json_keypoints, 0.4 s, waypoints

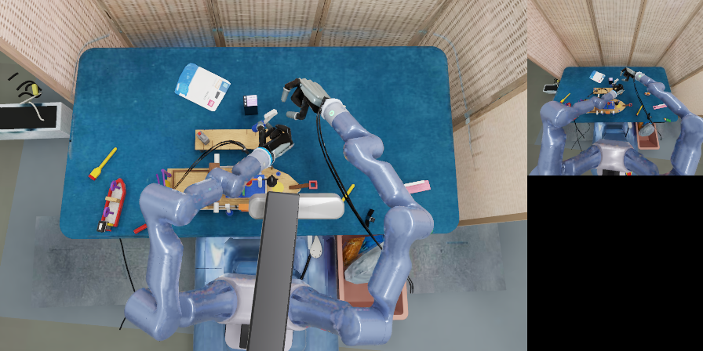R 567 -37 299, -36 80 -48, 93 32 -15, 34, tips -34 79 132, -32 136 132, -28 83 92, -42 84 79, -72 98 93. L 527 28 230, 86 49 -17, 19 -60 -78, 20, tips 16 83 123, 13 126 124, 15 85 84, 29 85 71, 58 99 87. Camera 167 9 1422, 17 1 -99, 6 -100 0
{"right": {"points": [609.7, -133.1, 356.5, 542.0, -45.2, 303.5, 592.0, -28.0, 295.2], "thumb": [-34.2, 79.3, 132.3], "index": [-32.1, 136.0, 132.2], "middle": [-27.8, 83.4, 92.0], "ring": [-41.9, 84.0, 78.5], "little": [-71.7, 97.5, 92.6]}, "left": {"points": [424.5, -30.3, 249.7, 531.2, 16.3, 214.1, 523.6, 40.3, 245.3], "thumb": [16.1, 82.9, 122.8], "index": [13.5, 126.4, 124.3], "middle": [15.0, 85.1, 84.4], "ring": [29.1, 85.0, 70.9], "little": [57.8, 98.9, 87.3]}}

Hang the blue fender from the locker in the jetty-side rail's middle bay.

{"right": {"points": [598.8, -94.3, 337.2, 530.8, -6.8, 284.2, 579.1, 8.3, 272.6], "thumb": [-34.3, 78.9, 132.5], "index": [-32.1, 136.2, 132.2], "little": [-71.6, 97.5, 92.5]}, "left": {"points": [424.6, -29.1, 249.5, 529.6, 22.7, 221.0, 525.3, 36.2, 238.6], "thumb": [16.2, 82.5, 123.1]}}
